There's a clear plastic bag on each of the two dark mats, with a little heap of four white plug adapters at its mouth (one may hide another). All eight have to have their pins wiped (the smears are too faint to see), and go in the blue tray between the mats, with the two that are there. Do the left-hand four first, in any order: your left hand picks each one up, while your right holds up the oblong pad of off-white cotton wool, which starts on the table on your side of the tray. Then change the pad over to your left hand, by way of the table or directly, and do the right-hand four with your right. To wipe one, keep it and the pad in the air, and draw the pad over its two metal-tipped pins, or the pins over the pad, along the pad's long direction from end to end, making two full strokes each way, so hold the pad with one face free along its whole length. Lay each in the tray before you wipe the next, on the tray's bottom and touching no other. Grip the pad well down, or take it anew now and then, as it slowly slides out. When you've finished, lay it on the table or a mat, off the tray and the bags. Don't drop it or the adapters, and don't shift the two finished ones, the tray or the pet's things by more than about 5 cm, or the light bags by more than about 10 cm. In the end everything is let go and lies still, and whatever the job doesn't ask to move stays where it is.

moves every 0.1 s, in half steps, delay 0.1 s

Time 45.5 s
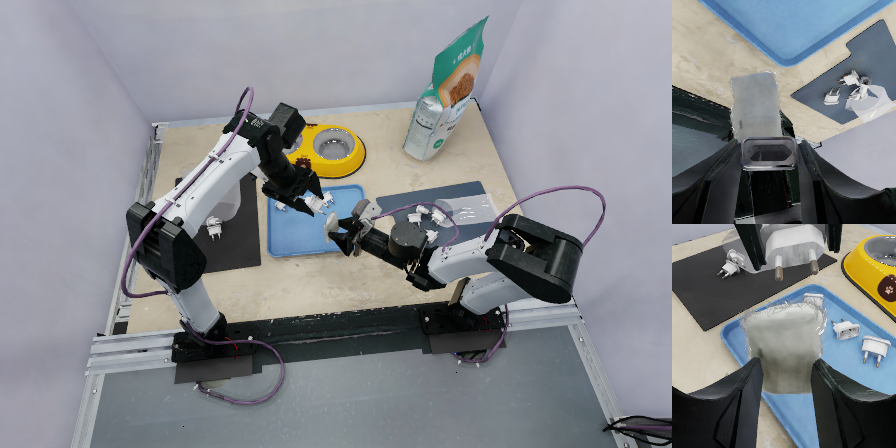C561 R492688349414501552551499586034 L483674357527596505551481584038

L501492492494500495490
L501494494494500495490
L503494494494500495490
L503494494496500496490
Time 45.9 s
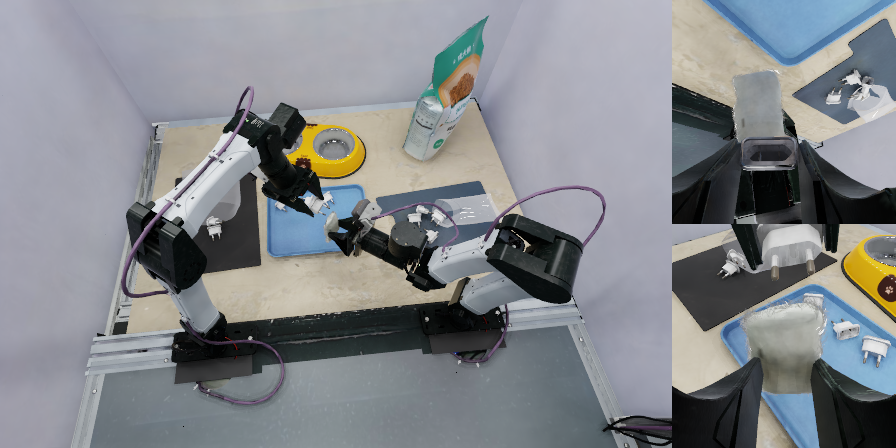C561 R492688349414501552551499586034 L483674357527596505552482584038

L503494494
L503496494
L500498496
hold
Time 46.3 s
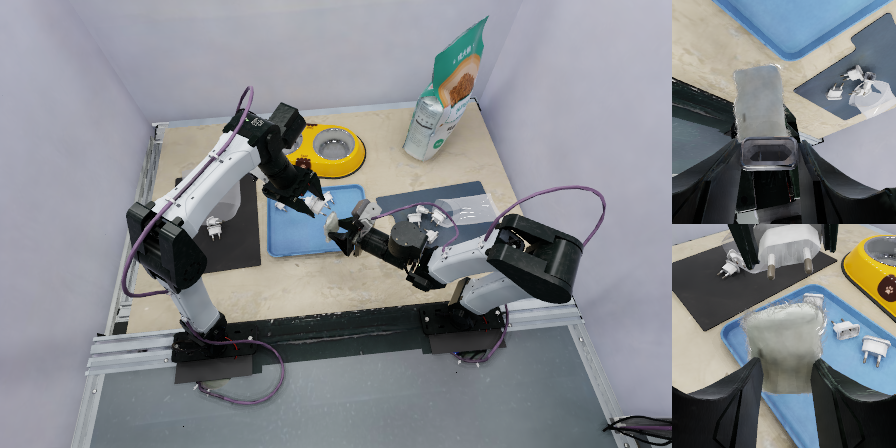C561 R492688349414501552551499586034 L484674356528596503552482584038

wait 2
L496498500
L494498501
L494498501
L494498501
L494498501
L496498500
L496498500
hold
